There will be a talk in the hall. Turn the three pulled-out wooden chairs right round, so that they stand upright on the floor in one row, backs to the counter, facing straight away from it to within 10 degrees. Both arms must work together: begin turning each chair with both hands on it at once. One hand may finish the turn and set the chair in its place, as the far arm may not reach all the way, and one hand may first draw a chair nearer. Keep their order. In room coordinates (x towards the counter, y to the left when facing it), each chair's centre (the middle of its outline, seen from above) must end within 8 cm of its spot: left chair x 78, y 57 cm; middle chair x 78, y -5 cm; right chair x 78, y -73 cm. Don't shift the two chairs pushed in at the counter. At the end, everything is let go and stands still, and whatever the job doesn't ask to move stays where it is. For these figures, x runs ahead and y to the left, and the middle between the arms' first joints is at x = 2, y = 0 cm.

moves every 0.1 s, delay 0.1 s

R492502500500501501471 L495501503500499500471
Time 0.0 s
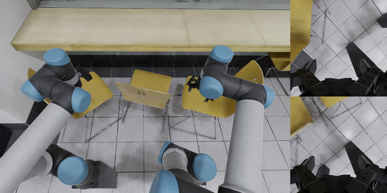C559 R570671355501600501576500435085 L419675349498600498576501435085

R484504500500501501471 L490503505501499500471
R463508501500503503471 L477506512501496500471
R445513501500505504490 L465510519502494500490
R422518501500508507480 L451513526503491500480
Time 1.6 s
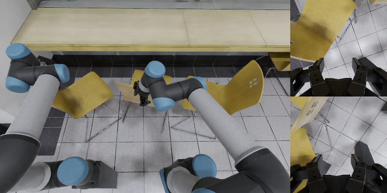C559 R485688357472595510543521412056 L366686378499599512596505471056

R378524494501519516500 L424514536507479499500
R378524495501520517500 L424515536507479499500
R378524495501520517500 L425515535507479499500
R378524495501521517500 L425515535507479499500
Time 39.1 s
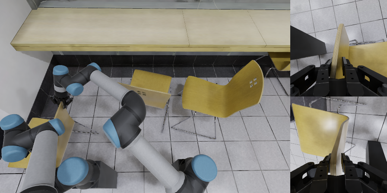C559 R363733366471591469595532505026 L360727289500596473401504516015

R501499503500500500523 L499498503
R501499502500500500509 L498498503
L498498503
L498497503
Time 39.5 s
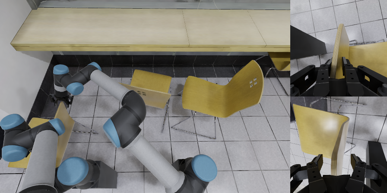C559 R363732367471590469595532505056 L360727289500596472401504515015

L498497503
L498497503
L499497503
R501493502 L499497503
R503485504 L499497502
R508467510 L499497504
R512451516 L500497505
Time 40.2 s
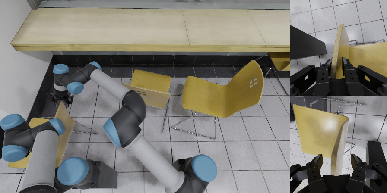C559 R363731368471590469595532505056 L360727289500596472401504515015

R528442518502498501500 L505496510501498501490
R542438519505496502500 L509496516501496501490
R566443517508495503500 L516495525501494500490
R586449514511494504500 L521494533501492500490
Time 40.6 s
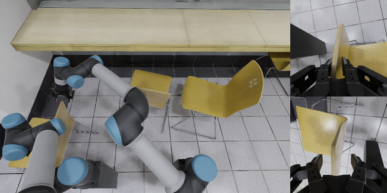C559 R369720372471591469595532507056 L361727290500596472401504514015

R603457512512494505500 L528493543501489500490
R613464509513493506500 L534493551501487500490
R620470508513494506500 L540494558501486500490
R622475506514494506500 L543495562501485499490
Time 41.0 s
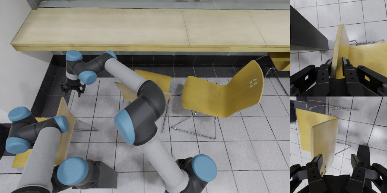C559 R391710376469592476593535514056 L367726299502596472400504506015

R624478506513494505500 L544496565501485499490
R624480506513494504500 L545497568501484499490
R625482507513493503500 L543497570501484499490
R625483507512493502500 L542497572501484499490
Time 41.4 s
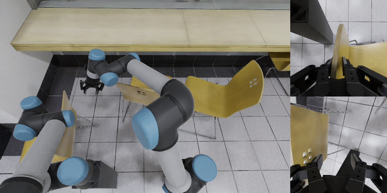C559 R424704378466593485590537524056 L379726315507596473401505491015

R625484508512492500500 L540497573501484498490
R625485508511492499500 L538497574501484498490
R624485508510491497500 L535497576501484498490
R624485508510491496500 L533497577501483498490
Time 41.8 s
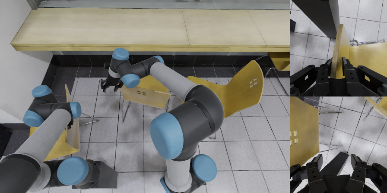C559 R450700380467594491588535532056 L387726330511596474402506479015

R624486508509490495500 L530497578502483498490
R624486508508490494500 L528497579502483498490
R625487509507489493500 L526497580502484498490
R625487509506489491500 L524497581502484498490
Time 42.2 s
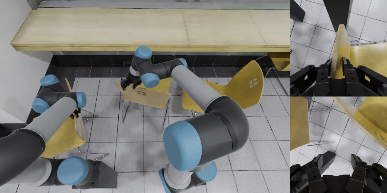C559 R480697383471595495586529541056 L394726347516596476406507466016

R625487509505488490500 L521497582502484498490
R625487508504488490500 L518496582502484497490
R625486508503487489500 L515496583503484497490
R625486508503487489500 L513496583503483497490
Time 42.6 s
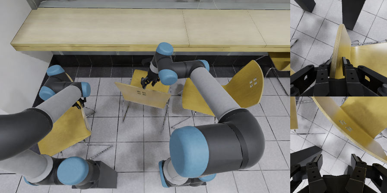C559 R510694386478598497584520551056 L399726366520596479412508453016

R625486508503487489500 L510496584503483497490
R625486508502487489500 L508496584503483498490
R625485508502488489500 L505496584503483498490
R625485508502488490500 L502495584503484498490
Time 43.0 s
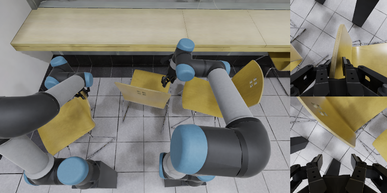C559 R540691388487599498579512560056 L401727385524595483420510441016

R624483509502489491500 L499495584503484498490
R624483509502489491500 L496494584504484497490
R618483508502490493500 L493494584504483497490
R611483508502492494500 L490494584504483497490
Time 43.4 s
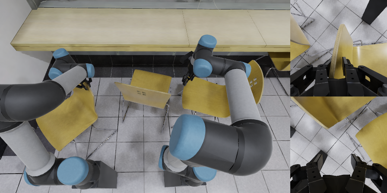C559 R570688391495600498574505567056 L401727404527595488428512431017

R592486506502494496500 L487494583504483498490
R574488505501495497500 L485494583504483498490
R550492503501497498500 L482493582504483498490
R531495502 L480493581504483498490
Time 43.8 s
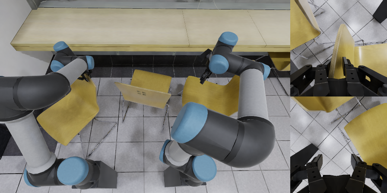C559 R593684393499600500570501571056 L399727423530595494439514422018

R517497501 L477493580504483498490
R508498500 L474492579504483498490
R504499500 L472492578504483498490
L469492577504483498490
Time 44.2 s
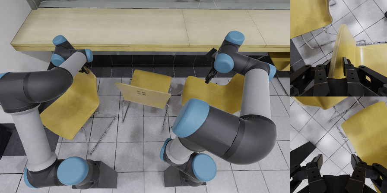C559 R599683393500600500569500572056 L392728444532595501452516414018

L468492573504484498490
L467491570504485498490
L469491562504486498490
L471491555504488498490
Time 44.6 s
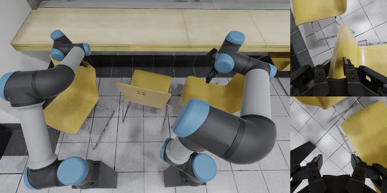C559 R599683393500600500569500572056 L386728459532594506463518409019

L478491545504490499490
L483492537503493499490
L491494531502495500490
L496496527
